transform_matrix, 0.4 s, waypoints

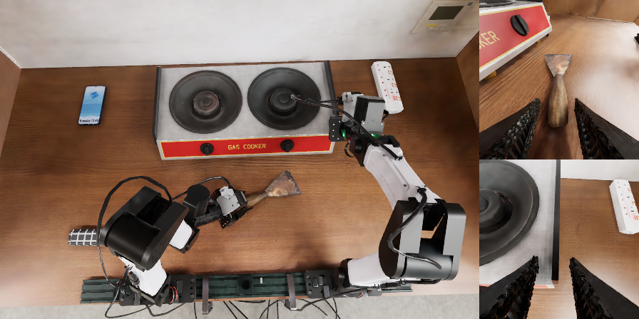R 440 -277 122, 66 1 -75, 1 -100 0, 41. L 234 6 30, 34 -83 -44, -93 -38 1, 52. Camera 31 23 899, 36 -1 -93, -3 -100 -1
right matrix: 0.751 0.008 0.660 0.440 0.005 -1.000 0.005 -0.277 0.660 0.000 -0.751 0.122; gripper: 0.041
left matrix: 0.169 -0.927 0.336 0.234 -0.403 -0.376 -0.834 0.006 0.899 0.006 -0.437 0.030; gripper: 0.052

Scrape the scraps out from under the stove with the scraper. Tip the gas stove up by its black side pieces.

right matrix: 0.751 0.016 0.660 0.440 0.012 -1.000 0.011 -0.273 0.660 0.000 -0.751 0.122; gripper: 0.026
left matrix: 0.184 -0.915 0.359 0.242 -0.394 -0.403 -0.826 0.005 0.901 0.011 -0.435 0.014; gripper: 0.033
